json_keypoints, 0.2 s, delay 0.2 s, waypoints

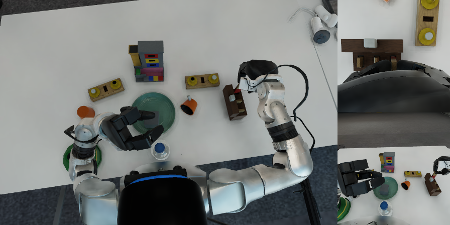R 312 -292 136, -1 26 -97, 100 5 0, 7, tips -21 75 119, -21 97 120, -53 48 55. L 173 7 274, 22 -95 -22, -75 -31 58, 47, tips 27 53 122, 31 117 119, 58 47 55. Camera 61 -17 725, 29 -3 -96, -10 -100 0
{"right": {"points": [313.5, -322.6, 252.3, 298.5, -292.3, 136.4, 325.0, -291.1, 136.3], "thumb": [-20.7, 74.6, 119.1], "index": [-20.7, 96.5, 119.8], "middle": [-53.5, 47.8, 54.8]}, "left": {"points": [147.1, 120.6, 300.6, 148.0, -3.8, 293.4, 198.5, 17.0, 254.2], "thumb": [27.4, 53.4, 122.3], "index": [31.4, 117.5, 119.3], "middle": [58.0, 46.9, 55.4]}}

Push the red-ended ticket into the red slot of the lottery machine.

{"right": {"points": [313.0, -323.9, 255.0, 301.6, -293.1, 139.1, 321.5, -292.3, 139.1], "index": [-20.7, 96.6, 119.9]}, "left": {"points": [146.2, 120.1, 301.8, 148.3, -3.7, 293.2, 196.0, 16.0, 256.0], "thumb": [27.5, 53.1, 122.3], "index": [31.6, 118.2, 119.4]}}
